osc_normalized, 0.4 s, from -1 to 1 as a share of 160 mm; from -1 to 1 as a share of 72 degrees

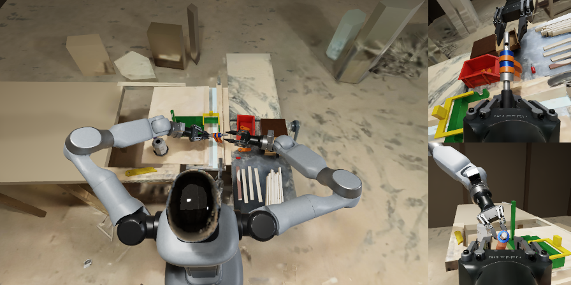R 479 -129 195, 29 95 -14, 96 -29 0, 41. L 514 -37 137, 19 -78 -59, -93 6 -37, 20. Camera -161 -40 1215, 51 -2 -86, -2 -100 2

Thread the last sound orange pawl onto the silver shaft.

[0.006, -0.290, -0.191, -0.218, 0.035, 0.058, 0.18, 0.000, 0.000, 0.000, 0.000, 0.000, 0.000, 1.00]
